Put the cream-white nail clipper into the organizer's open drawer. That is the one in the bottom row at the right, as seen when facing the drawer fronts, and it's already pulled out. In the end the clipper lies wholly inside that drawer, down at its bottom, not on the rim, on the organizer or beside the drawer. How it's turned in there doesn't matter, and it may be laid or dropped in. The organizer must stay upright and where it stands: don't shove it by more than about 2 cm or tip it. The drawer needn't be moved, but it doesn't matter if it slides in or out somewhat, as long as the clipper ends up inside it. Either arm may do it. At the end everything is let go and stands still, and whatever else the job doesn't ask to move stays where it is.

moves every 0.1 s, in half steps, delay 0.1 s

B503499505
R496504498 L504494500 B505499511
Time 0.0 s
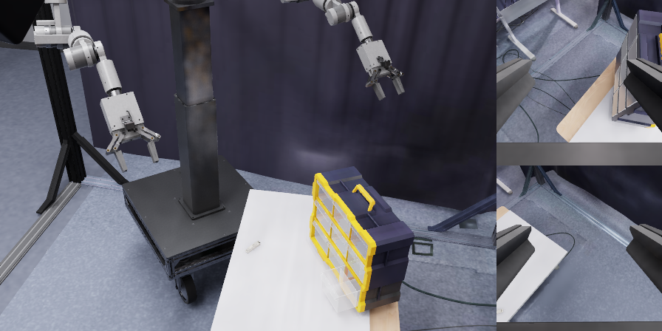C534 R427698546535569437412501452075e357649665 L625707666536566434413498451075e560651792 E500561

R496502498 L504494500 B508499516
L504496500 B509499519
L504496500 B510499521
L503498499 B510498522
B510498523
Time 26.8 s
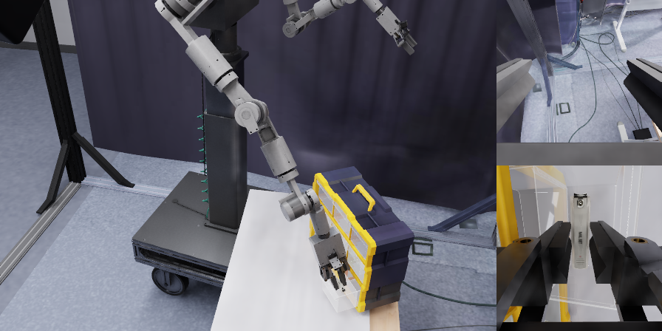C534 R572816552531595494409528469015e504675585 L673707775569566472463499407075e560694829 E500561

R501504502
L500496500
hold
hold
hold
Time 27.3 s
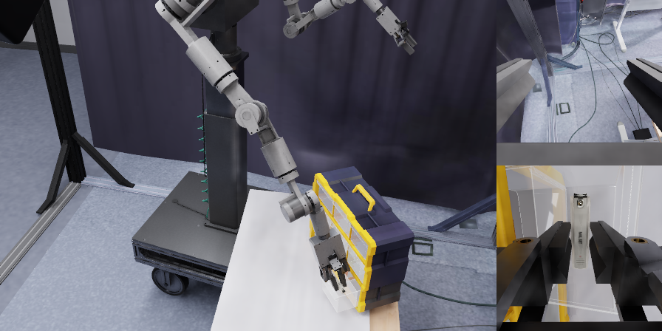C534 R572816552531595494409527469015e504676585 L673707775569566472464499407075e561694829 E500561

hold
hold
R500502500499500498514
R500500500499500498509
R499500498500500500507
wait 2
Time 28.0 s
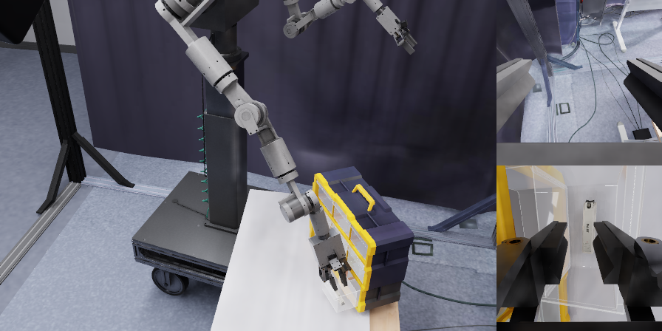C534 R572816552531595494409528470023e503676585 L673707775569566472463499407075e561694829 E500561

hold
R498490501
R498478501
R497470499 L501496502
R495470498
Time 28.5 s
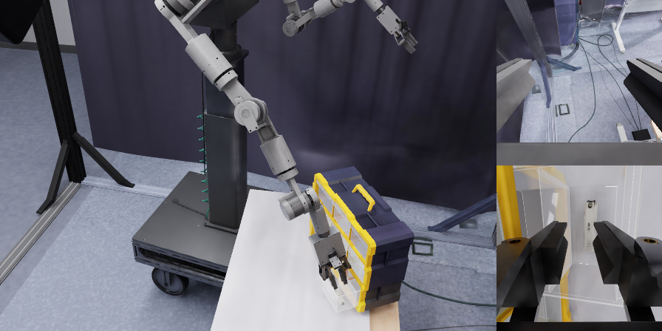C534 R572813552531595494409528469023e502674585 L674706774569566471463498407075e560692829 E500561

R492470497
R492472497 L500506500
R477480492497496503500e449510492 L500510500e484490504
R485476495e463500493 L500510500e484490504
R487472494 L498506501
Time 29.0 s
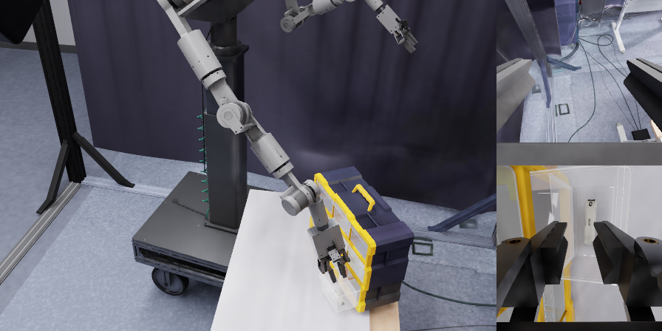C534 R570806552531595495409528470023e491675583 L674705774569566471463498407075e557688830 E500561

R487474494 L500506500
R484478493 L500506500
R484476493 L500504500
R492486497
R495498498
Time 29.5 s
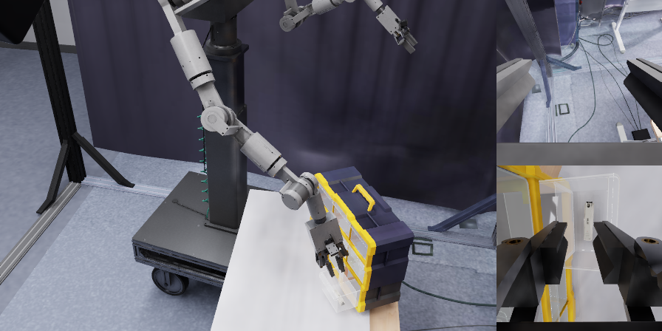C534 R568800552531595495409528470023e481677580 L674706774569566471463498407075e557687830 E500561

hold
hold
hold
hold
hold
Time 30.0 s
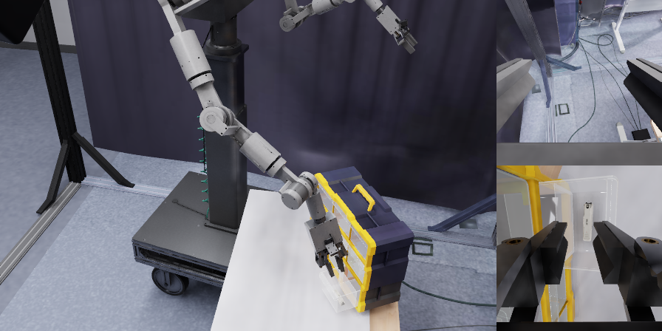C534 R568799551531595495409528470023e480677580 L674706774569566471463498407075e556687830 E500561

hold
hold
hold
hold
hold
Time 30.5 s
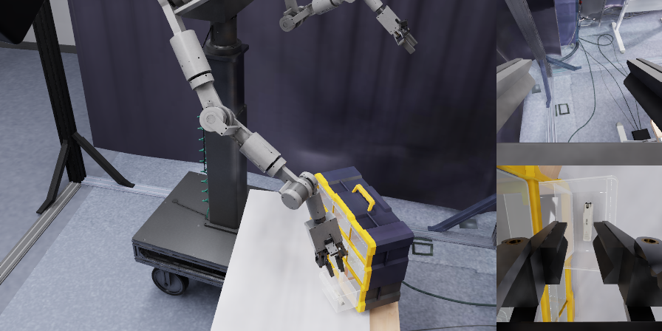C534 R568800551531595495409528470023e480677580 L674706774569566471463498407075e556687830 E500561

hold
hold
hold
hold
hold
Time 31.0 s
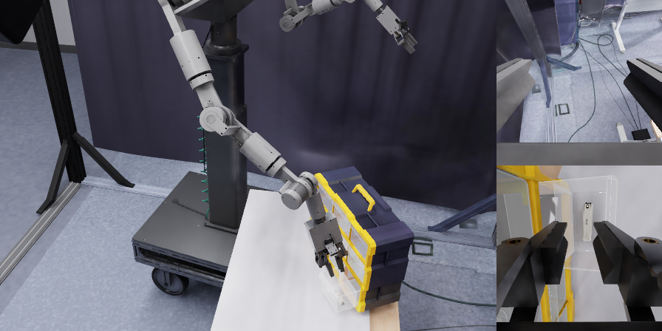C534 R568800551531595495409528470023e480677580 L674706774569566471463498407075e556687830 E500561

done
